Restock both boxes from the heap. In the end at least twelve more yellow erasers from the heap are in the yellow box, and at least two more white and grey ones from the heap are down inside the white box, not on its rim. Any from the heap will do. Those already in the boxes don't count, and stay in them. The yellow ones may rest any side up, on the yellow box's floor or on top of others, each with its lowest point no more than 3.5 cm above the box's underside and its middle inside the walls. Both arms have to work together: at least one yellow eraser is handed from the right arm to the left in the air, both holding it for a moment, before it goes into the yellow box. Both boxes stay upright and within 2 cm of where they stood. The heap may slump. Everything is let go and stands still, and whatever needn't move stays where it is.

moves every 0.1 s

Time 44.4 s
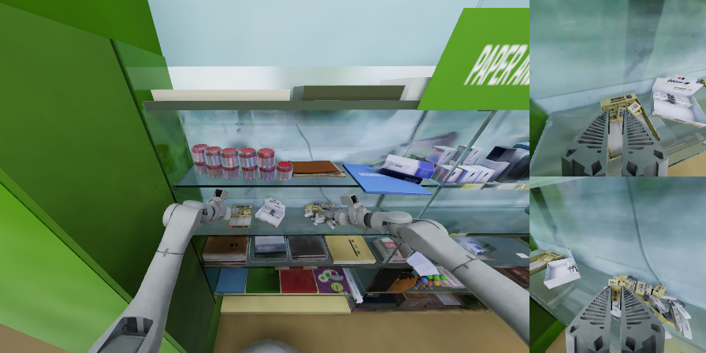C529 R572637406464552577591500542020e609591254 L456635405518561577597500477029e426601264 E500530

R453507482495519500500 L481495441506484497494
R454503485495519500500 L474496440505487497500
R456503487496516500500 L462497448502492499500
R459499490497514501500e437526504 L458499453
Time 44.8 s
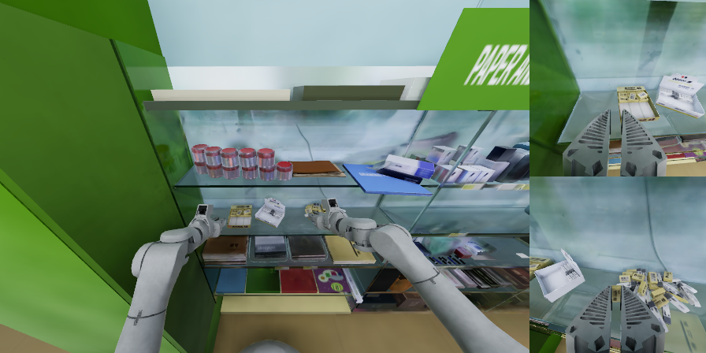C529 R559639400487557581599500516020e591602252 L442632384506556583600498493025e433606237 E500530

R469499493498511501500e448518504 L462499462498501500500
R474498495499508501500 L469499468498502501500
R487498498499504500500 L478499478
R493499499 L485500484499502500500
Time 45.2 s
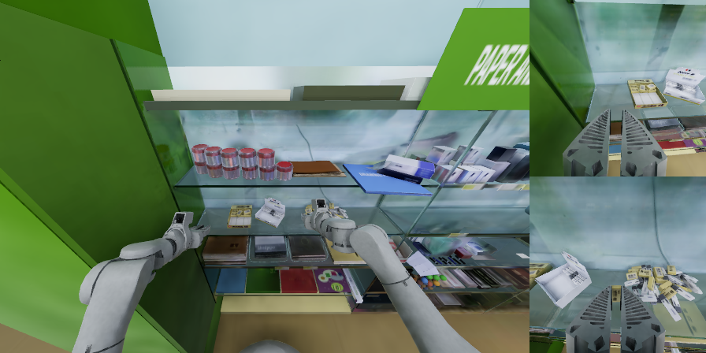C529 R552639399494559581600501506020e577606253 L430631373507557582600499492025e426603226 E500530

R497499499 L494500492
R498500499 L499499497
R498500499 L503498500
R498500499 L503498501
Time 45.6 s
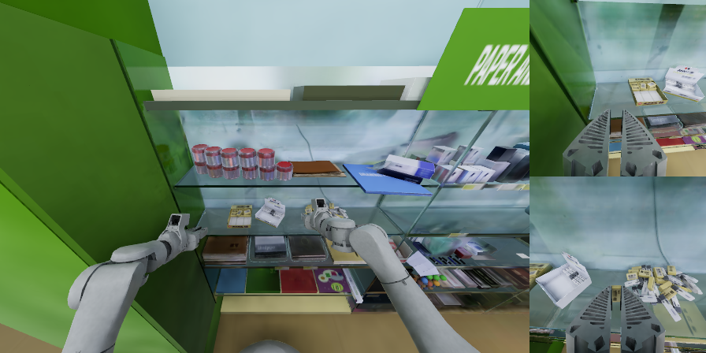C529 R552638399495559581600501506020e577606253 L429631371508558581600499491025e425602224 E500530

R498500499 L502499501
R498500499 L502499501
L502499501
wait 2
R492499496501499500500
R484498493
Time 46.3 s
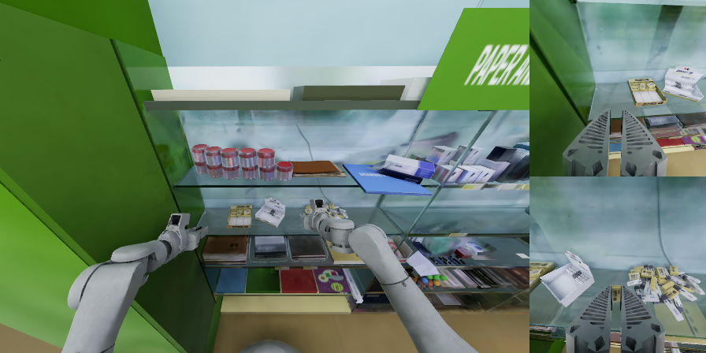C529 R550638398494559581600501507020e577606253 L429631372508558581600499491025e425602224 E500530

R474496488503499501500
R466493485504498501500
R453493483504497501500
R445492484504497501500
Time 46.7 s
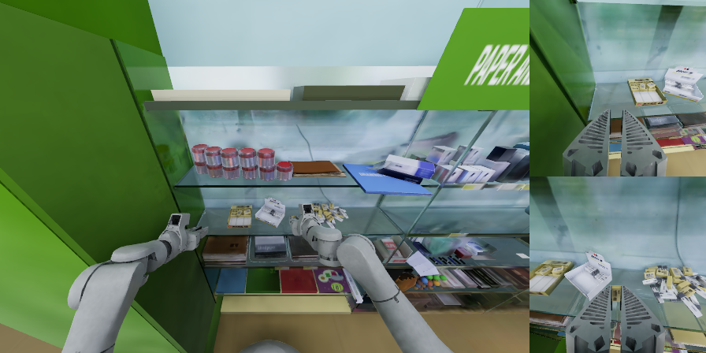C529 R532636391490555583599501512020e572607247 L429631372508558581600499491025e425602224 E500530

R439493488503497501500
R438494493502497501500
R437495500501497501500
R437495504501497501500
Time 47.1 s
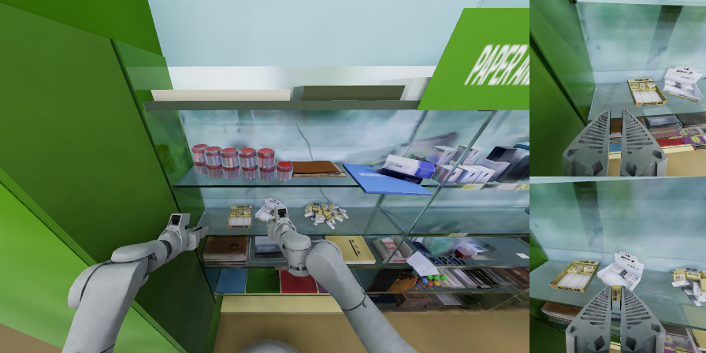C529 R505635387485554583598501517020e561608247 L429631372508558581600499491025e425602224 E500530

R437489509503497501500e459496511
R438484513505497501500e459494511
R438481517504497502500
R442478524504497502500
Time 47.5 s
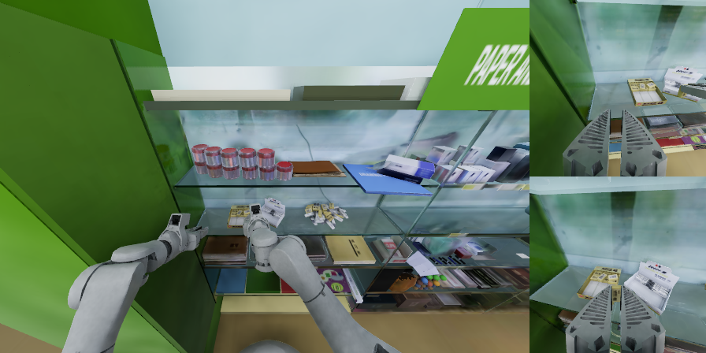C529 R480631391480550584597501523020e546605254 L429631372508558581600499491025e425602224 E500530

R462494532495498500500
R480513535486499497500
R492519525484500496500
R493517513487500497500
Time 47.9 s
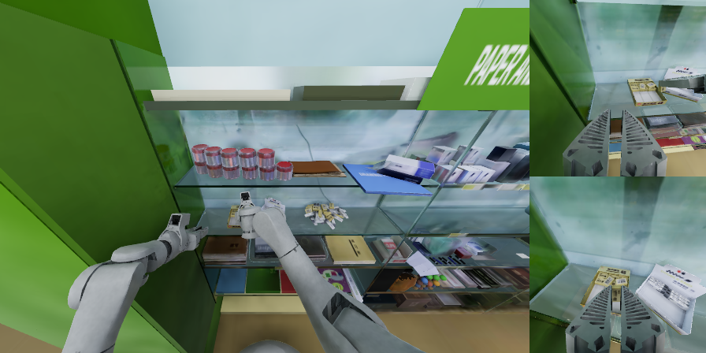C529 R472636401481564575597501524020e532596270 L429631372508558581600499491025e425602224 E500530

R497516506489500498500
R499516503490500498500
R500516502491500498500
R500516502491500498500
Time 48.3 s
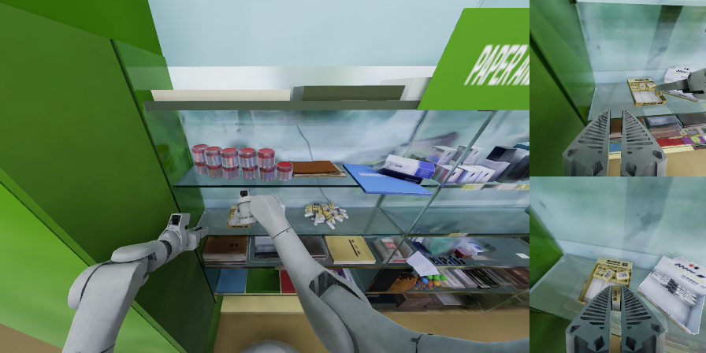C529 R472643401483574565597501524020e527590277 L429631372508558581600499491025e425602224 E500530

R501516502493501499500
R500515501496500499500e505496513
R500510501498500500514e508500509
R506503504500501499510
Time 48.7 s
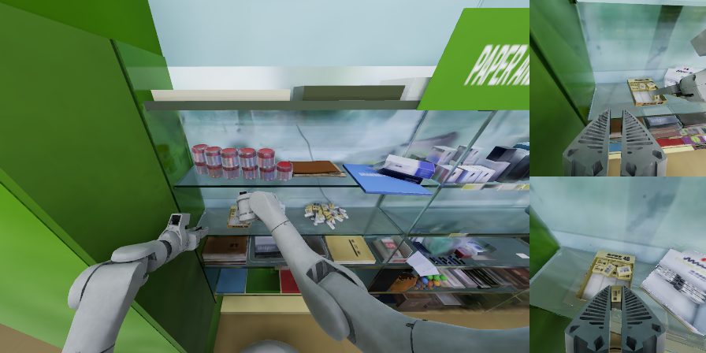C529 R472648401484578561597501524026e527587281 L429631372508558581600499491025e425602224 E500530

R503501503500501500506
R501501501
hold
hold
hold
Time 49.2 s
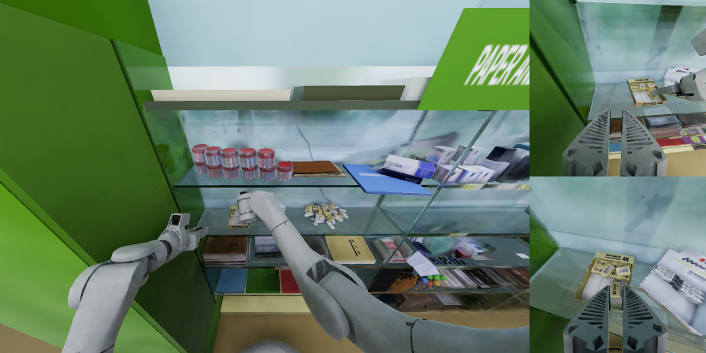C529 R472648402484578561597501524028e527587281 L429631372508558581600499491025e425602224 E500530

hold
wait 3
R502494497502500501500
R503487493505500501500
R515483489509500501500
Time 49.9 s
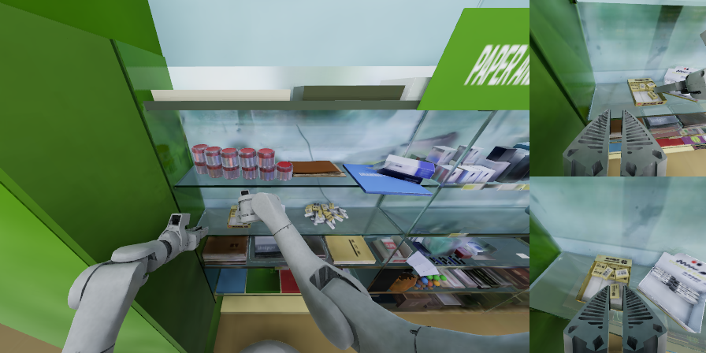C529 R473645401483575564597502523028e528589279 L429631372508557581600499491025e425602224 E500530

R525483486511499501500
R546490488512498499500
R557496491513498498500
R566499493513498497500
